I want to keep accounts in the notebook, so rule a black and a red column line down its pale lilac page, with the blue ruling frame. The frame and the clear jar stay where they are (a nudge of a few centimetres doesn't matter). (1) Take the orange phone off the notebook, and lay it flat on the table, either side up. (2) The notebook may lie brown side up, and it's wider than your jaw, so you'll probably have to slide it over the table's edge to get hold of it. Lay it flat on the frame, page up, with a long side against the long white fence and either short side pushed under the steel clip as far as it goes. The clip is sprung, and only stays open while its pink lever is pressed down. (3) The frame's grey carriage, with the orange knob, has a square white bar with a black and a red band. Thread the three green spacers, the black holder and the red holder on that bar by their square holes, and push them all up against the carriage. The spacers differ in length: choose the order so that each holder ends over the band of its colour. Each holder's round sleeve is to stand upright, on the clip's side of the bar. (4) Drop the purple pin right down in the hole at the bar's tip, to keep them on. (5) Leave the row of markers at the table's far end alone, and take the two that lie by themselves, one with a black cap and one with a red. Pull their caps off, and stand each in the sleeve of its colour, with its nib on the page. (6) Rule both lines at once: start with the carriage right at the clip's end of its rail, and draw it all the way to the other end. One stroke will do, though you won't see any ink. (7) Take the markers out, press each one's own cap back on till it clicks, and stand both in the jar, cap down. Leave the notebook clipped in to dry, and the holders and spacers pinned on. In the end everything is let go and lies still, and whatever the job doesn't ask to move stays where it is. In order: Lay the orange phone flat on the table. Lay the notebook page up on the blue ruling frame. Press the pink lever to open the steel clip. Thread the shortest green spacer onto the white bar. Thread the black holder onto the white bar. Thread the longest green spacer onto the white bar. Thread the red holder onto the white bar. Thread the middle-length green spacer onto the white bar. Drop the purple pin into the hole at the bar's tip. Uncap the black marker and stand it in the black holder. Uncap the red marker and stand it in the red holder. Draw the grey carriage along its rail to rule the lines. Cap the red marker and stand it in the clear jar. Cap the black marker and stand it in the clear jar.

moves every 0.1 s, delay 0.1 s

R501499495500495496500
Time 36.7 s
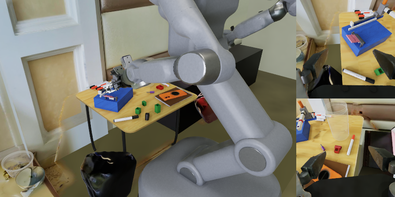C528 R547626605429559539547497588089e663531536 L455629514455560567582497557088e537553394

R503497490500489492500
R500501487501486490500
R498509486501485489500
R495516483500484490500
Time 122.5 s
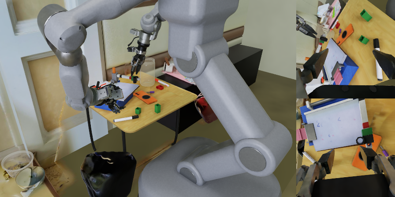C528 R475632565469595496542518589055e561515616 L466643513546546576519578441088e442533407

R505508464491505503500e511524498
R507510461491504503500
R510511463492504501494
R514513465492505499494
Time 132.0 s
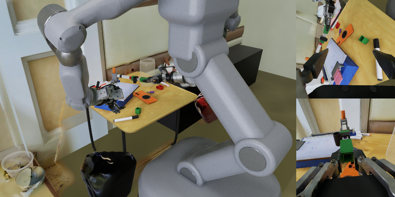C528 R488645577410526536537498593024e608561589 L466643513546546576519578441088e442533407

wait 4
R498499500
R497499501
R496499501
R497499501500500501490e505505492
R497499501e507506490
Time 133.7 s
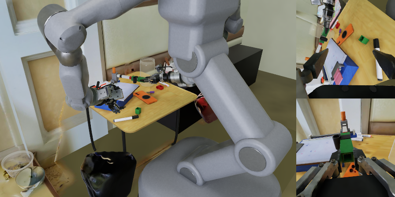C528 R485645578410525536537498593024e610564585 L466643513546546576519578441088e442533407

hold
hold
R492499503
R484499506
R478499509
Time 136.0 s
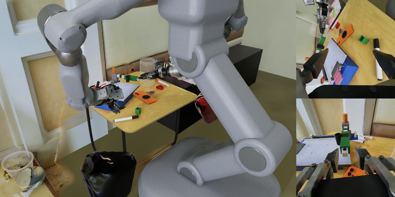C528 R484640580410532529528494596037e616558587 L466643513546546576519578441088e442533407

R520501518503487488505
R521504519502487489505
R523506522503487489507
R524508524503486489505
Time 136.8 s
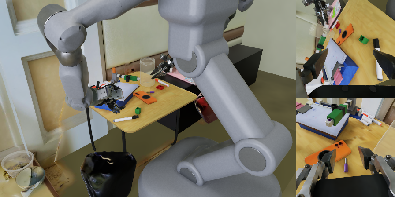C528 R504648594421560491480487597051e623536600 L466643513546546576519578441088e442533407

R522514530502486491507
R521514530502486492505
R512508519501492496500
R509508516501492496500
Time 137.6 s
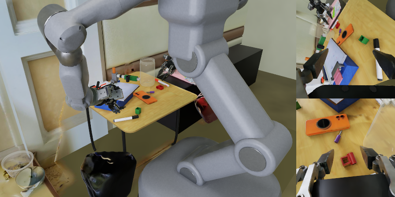C528 R516656607439572468447493585057e616536604 L466643513546546576519578441088e442533407

R505507509500492497500
R504506508500494497500
R503504506501497498500
R501504503500495498500
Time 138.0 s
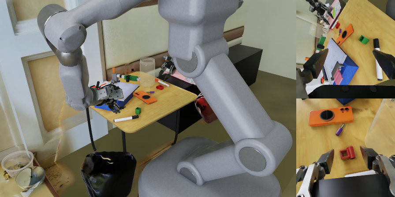C528 R518658609444574463440495580057e612538605 L466643513546546576519578441088e442533407

R503506501499492497500
R501507504500491497500e483511500
R501506505500493498500e485510500
R498502504
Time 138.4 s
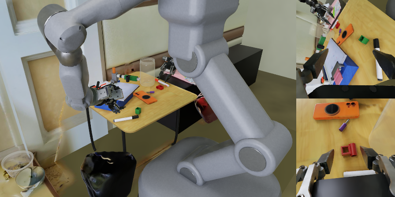C528 R519660610452576456430498572057e607540606 L466643513546546576519578441088e442533407

R500501503
hold
hold
hold
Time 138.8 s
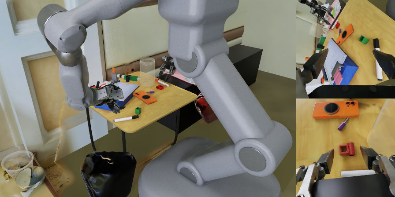C528 R519661611453576456430498571057e605542606 L466643513546546576519578441088e442533407

hold
R497510497
R495517496
R496520494
R499515496
R500512497500501499500
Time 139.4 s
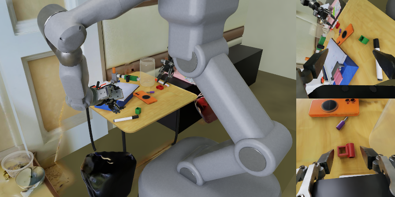C528 R517666609452576456430498571057e602545605 L466643513546546576519578441088e442533407

R499510497
R500510497
R500509497
R500509498
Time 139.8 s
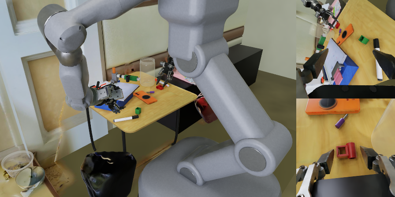C528 R516670609452576456431498572057e599547604 L466643513546546576519578441088e442533407

R500509497
R500509498
R501505498500500500460
R501503499500500500460
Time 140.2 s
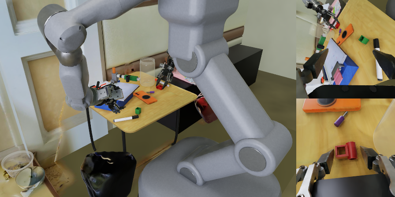C528 R515672608452576456431498572052e598549603 L466643513546546576519578441088e442533407

R502501499500500500460
R502501499500500499460
R502501499500500499460
R502501499500500500460
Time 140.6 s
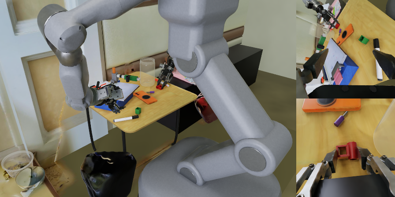C528 R515672608452576456431498572042e598549603 L466643513546546576519578441088e442533407

R502501499
R502501499
R502501500
R502501500
R502501500
R502501500
R502501500
R502501500
R502501500
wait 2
R504487503
R508473507
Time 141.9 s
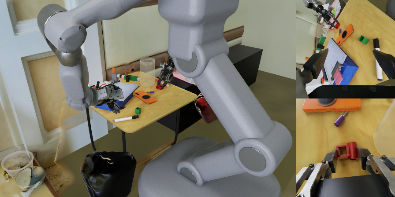C528 R516672608452576456431498572042e599548603 L466643513546546576519578441088e442533407

R501469505505497504490
R491472499509493508490
R489479489511490510490
R490484489512489511490
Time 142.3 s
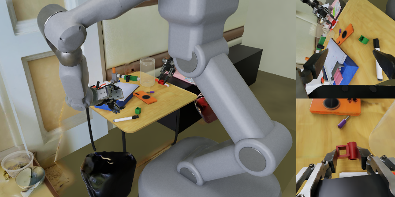C528 R518663609450578462426484565042e608540605 L466643513546546576519578441088e442533407

R492486487512488510490
R492488486513489509490
R489487485513489510490
R490488483513489509490
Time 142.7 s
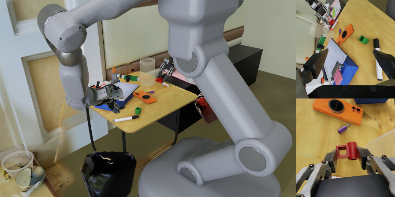C528 R515659606445578470420462547042e614536605 L466643513546546576519578441088e442533407

R490489483513489508490
R489489482513489508490
R488489482514489508490e511499495
R488489481514490507490e510499495
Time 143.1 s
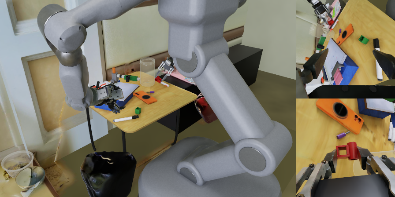C528 R513657602442578477419448527042e617534605 L466643513546546576519578441088e442533407

R486488480513490507490
R486489480514489507490
R487490480515490506490
R488491479514490505490
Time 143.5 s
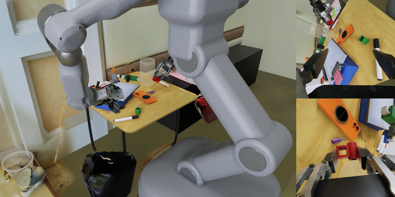C528 R509654596438577487422437498042e620533603 L466643513546546576519578441088e442533407

R487491479514489505490
R487492481515489505490
R486492479515490504490
R486492478514490504490
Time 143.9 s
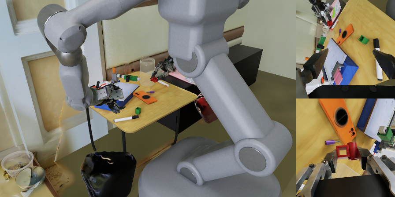C528 R505652591435576496428437472042e620534603 L466643513546546576519578441088e442533407

R485492478514489503490
R486493481515490503490
R484492481516490503490
R486493482516490502490
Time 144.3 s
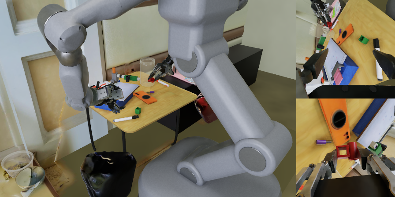C528 R501650585433574504436445447042e617537603 L466643513546546576519578441088e442533407

R485493483515490502490e492513497
R485494485515490502490e491513497
R487495486515491501490
R488495486516491500490
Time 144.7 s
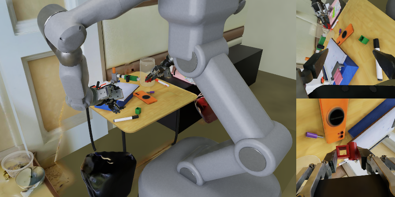C528 R496648581431571512445460427042e614541602 L466643513546546576519578441088e442533407

R490495490509495501490
R490496491508495501490
R491496496512493500490
R491497493509494499490
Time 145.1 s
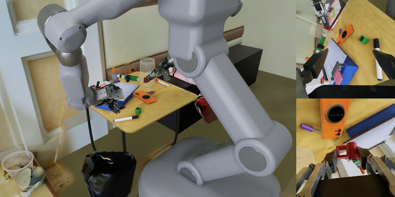C528 R494647579430569517451471417042e611544602 L466643513546546576519578441088e442533407

R491497495510495499490
R489496496514493499490
R492498494510494499490
R492499497511494499490
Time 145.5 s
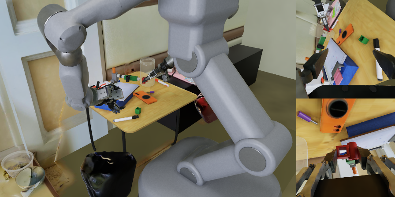C528 R491646577429567523459488409042e606547602 L466643513546546576519578441088e442533407

R492498501515493498490
R493499499509495499490
R496499499e499504498
R498499502e502502498
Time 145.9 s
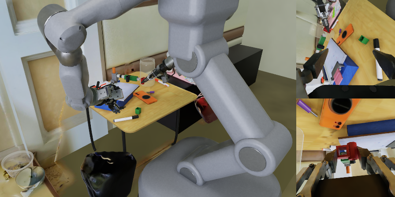C528 R489646577429565527465500406042e603549602 L466643513546546576519578441088e442533407

R498499501
R498499501
R498499501
R498499501
R498499501
R498499501
R498499500
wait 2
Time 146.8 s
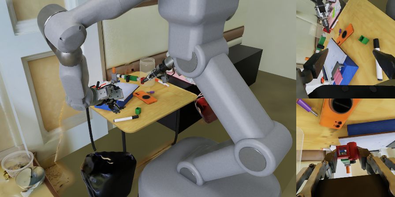C528 R489646578428565527465501406042e603549601 L466643513546546576519578441088e442533407

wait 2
R499500500500500499490
R498500500500500497490
R495499500
R492497500
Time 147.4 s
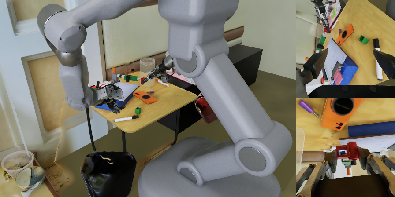C528 R489647578430566527465502406042e603549602 L466643513546546576519578441088e442533407

R494498501
R494499502
R496500502
hold
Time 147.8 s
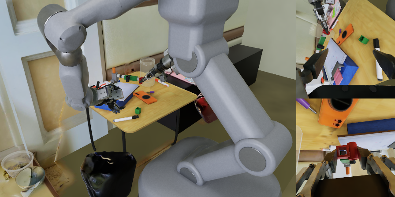C528 R486646578430566527465502406042e601550602 L466643513546546576519578441088e442533407

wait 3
R499500500
R498500500
R497500501
R497500501
R496500502
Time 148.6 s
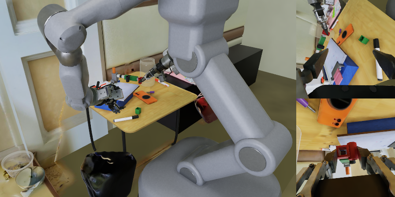C528 R486646579430566527465502406042e600550602 L466643513546546576519578441088e442533407

R496499501
R495499502
R495500502
R497500501
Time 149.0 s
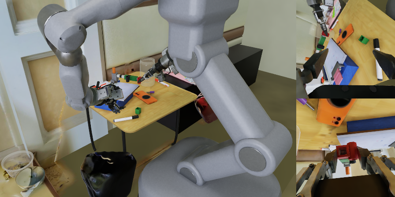C528 R484646579430566527465501406042e600550602 L466643513546546576519578441088e442533407

hold
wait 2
R494500502
R487500505
R483499507
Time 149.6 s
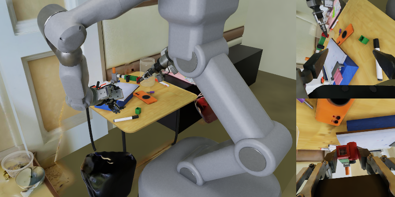C528 R481646580430567527465501406042e598551602 L466643513546546576519578441088e442533407

R484499507
R490499504500500501515
R496499502500500501515
R499500501500500501513
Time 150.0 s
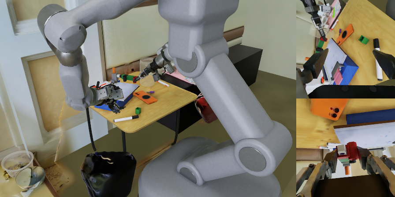C528 R478646582430566527465501406046e596551602 L466643513546546576519578441088e442533407

R500500501500500500505
hold
hold
hold
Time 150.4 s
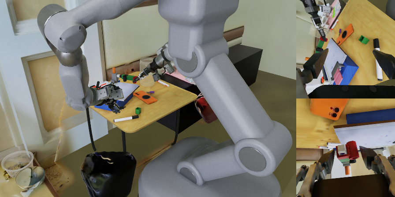C528 R477646582430566527466501406055e596551602 L466643513546546576519578441088e442533407

R506492497
R512484495
R515480492
R516480492
R513487479498501496500
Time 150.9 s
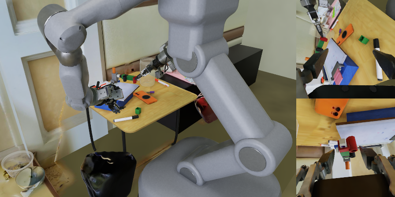C528 R482640581430566527465502406055e599549603 L466643513546546576519578441088e442533407

R510494467495502491500
R502495465494501492500
R499500467496501494496e489518490
R499507466496501494500e486523486
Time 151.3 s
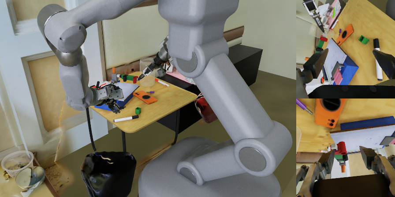C528 R486638570440575526462502407054e596552601 L466643513546546576519578441088e442533407

R500513458495501493500
R499508475497501496500
R498510476497501497494
R501515473497502494494
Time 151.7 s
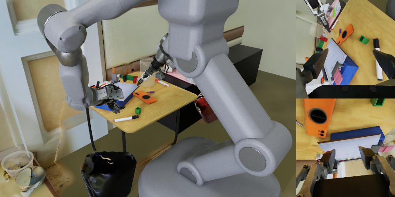C528 R485642559445580523461500408051e591558597 L466643513546546576519578441088e442533407

R500518463496501493500
R499511476498501496500
R499513478498501496500
R500518474497502494500
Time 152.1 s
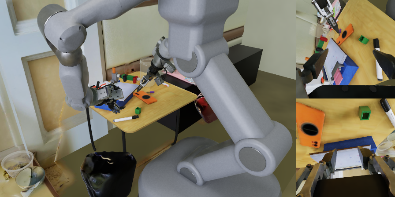C528 R485647549452585521459500409046e584565592 L466643513546546576519578441088e442533407

R499518471497502494500
R500513478498501495500
R500513484497501495500
R500514488497502495500e494510486
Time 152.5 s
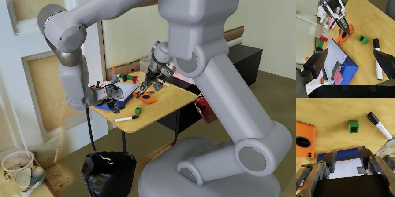C528 R485653539459589519457499410046e579570585 L466643513546546576519578441088e442533407

R500512491498502495500e495509486
R501511490498501496500
R500508493499501497500
R501508494499501497500
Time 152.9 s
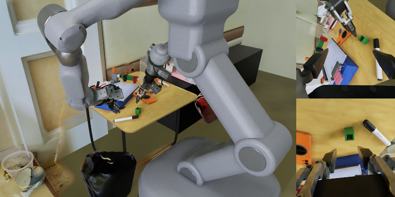C528 R485657536465592517455500411046e576573581 L466643513546546576519578441088e442533407

R500507494499501497500
R500507494499501497500
R500506494498501497500
R501505496
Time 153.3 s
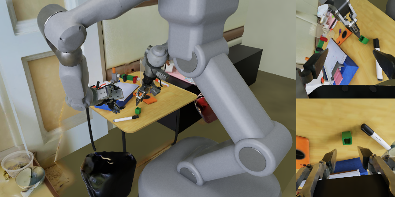C528 R485659533469594515454500411046e574574579 L466643513546546576519578441088e442533407

R501503499
R501502499
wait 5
R499510500
R497517501
